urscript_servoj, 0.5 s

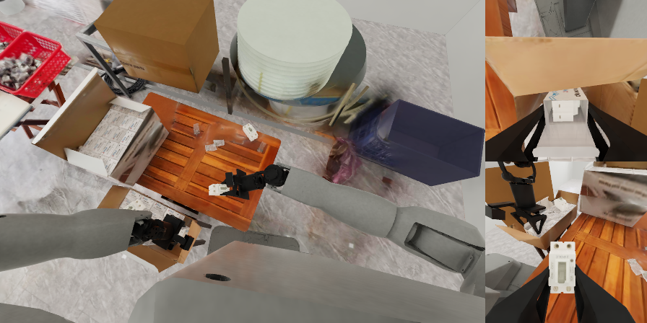R joints -33 -31 83 97 -22 -7 34, 297 170 159, -24 85 -47, 96 27 -1, 31. L joints 16 82 -89 -120 -11 22 23, 120 313 72, -4 -22 -98, -97 25 -2, 57. Torso joints -337. Base. Head 9 69. Camera 150 70 873, 35 6 -93, 16 -99 0
servoj([-0.5692, -0.5476, 1.4538, 1.6919, -0.3805, -0.1292, 0.5920]) # right
rq_move(167) # right
servoj([0.2784, 1.4238, -1.5521, -2.0939, -0.1921, 0.3790, 0.3984]) # left
rq_move(92) # left
set_torso([-0.337])
set_base([0.000, 0.000, 0.0000])
set_head([0.1548, 1.2062])

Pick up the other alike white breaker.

servoj([-0.5313, -0.5689, 1.4462, 1.7188, -0.3720, -0.0961, 0.5911]) # right
rq_move(182) # right
servoj([0.2784, 1.4238, -1.5521, -2.0939, -0.1921, 0.3762, 0.3996]) # left
rq_move(49) # left
set_head([0.1550, 1.2086])
